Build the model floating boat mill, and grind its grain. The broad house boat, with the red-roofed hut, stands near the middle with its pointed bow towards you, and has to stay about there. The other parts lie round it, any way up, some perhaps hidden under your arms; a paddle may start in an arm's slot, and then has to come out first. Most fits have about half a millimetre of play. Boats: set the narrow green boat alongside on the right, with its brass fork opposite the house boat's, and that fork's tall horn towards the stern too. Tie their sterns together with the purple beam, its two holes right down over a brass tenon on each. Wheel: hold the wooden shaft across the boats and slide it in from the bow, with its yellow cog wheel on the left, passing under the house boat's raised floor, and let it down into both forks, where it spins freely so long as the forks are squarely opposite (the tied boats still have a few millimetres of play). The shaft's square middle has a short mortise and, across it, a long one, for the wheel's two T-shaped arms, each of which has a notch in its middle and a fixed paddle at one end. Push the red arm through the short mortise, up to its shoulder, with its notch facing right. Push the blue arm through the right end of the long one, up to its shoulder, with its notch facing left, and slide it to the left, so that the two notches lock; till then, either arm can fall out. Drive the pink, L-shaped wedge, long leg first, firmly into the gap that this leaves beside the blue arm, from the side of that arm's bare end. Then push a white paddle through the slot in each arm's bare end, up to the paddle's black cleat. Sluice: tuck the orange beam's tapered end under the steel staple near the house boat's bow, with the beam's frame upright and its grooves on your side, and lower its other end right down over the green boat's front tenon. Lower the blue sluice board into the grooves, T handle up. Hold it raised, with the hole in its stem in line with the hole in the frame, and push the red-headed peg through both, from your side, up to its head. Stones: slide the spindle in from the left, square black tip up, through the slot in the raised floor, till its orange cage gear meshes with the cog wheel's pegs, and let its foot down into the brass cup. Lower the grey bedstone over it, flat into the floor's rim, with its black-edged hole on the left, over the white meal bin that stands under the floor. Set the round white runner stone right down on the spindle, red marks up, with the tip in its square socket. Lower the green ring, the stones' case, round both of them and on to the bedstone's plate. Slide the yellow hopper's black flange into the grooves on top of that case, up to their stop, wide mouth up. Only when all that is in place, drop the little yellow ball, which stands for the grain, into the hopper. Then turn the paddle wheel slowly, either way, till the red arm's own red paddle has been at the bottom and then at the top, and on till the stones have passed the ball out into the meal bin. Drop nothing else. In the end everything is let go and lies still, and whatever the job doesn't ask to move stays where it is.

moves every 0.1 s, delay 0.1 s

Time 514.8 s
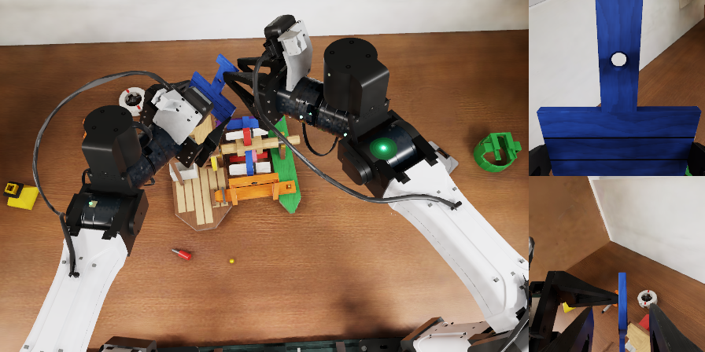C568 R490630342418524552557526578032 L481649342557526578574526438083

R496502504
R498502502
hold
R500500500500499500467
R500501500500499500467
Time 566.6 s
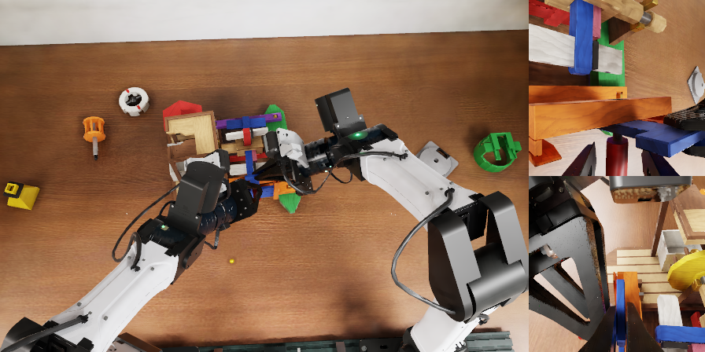C568 R499690325413548488487501599006 L499697321554566553573433509029

L509510482493506499500
L509510482493506499500
L509509479494506499500
L510508477494506499500
L510508474494506498500
L509507471494505498500
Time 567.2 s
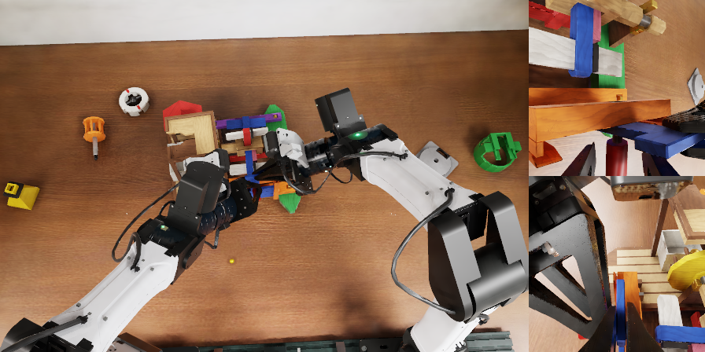C568 R499690325413548488487501599006 L498696321553565554573433508029

L510510470493506499500
L509515470492506499500
L508519472491506500500
L508520472491506500500
L508520472491507499500
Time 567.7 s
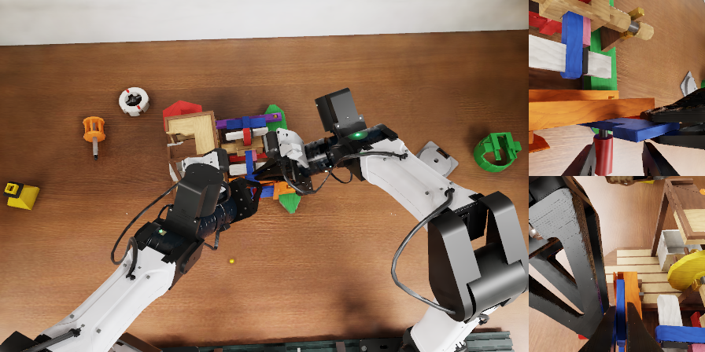C568 R499690325413548488487501599006 L499694320553563556573432507029

L508520472491507499500
L508519473491507499500
L509518473491507499500
L509518473491507499500
L509518474491507499500
L509518473491507499500
L509518474491507499500
L509518474491507499500
L509518473491507499500
L509518474491507499500
L509518473491507499500
L509518473491507499500
L509518474491507499500
L509518474491507499500
L509518474491507499500
L509518473491507499500
L509518474491507499500
